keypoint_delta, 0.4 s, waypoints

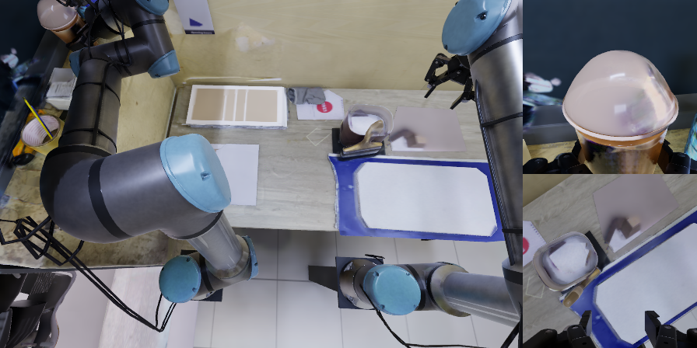R 444 508 388, 3 100 -7, 80 -7 -60, 60. L -511 466 575, -89 44 15, 17 1 99, 75. Camera 894, -2 94 35, 100 2 0

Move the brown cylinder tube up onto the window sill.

R501500500495500503501500497 L525495496502501513497501487
